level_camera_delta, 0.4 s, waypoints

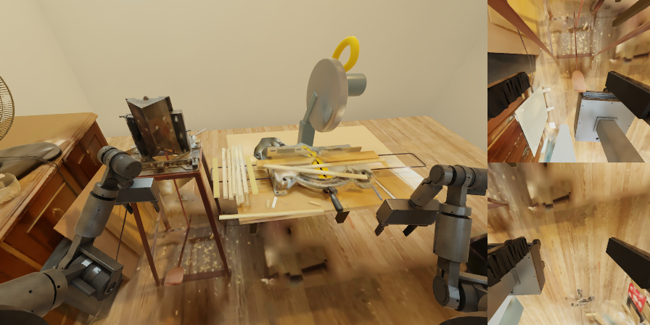R 549 704 410, 3 100 0, 100 -3 -3, 96. L -389 692 497, 0 100 8, 100 -1 7, 96. Base. Camera 747, 0 66 75, 100 0 0

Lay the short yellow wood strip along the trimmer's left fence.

R500500500 L703460564525494505500 B500500499
